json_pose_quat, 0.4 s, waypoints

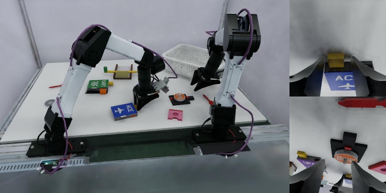R 277 -295 67, 12 19 -97, -99 -6 -14, 45. L 224 -11 13, 1 -5 -100, -98 -22 0, 47. Camera -575 52 607, 82 -9 -56, -11 -99 0
{"right": {"position": [0.277, -0.295, 0.067], "rotation": [0.113, -0.728, 0.676, 0.021], "gripper": 0.045}, "left": {"position": [0.224, -0.011, 0.013], "rotation": [0.016, 0.780, -0.626, 0.022], "gripper": 0.047}}

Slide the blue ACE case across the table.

{"right": {"position": [0.276, -0.295, 0.067], "rotation": [0.112, -0.728, 0.676, 0.022], "gripper": 0.046}, "left": {"gripper": 0.000}}
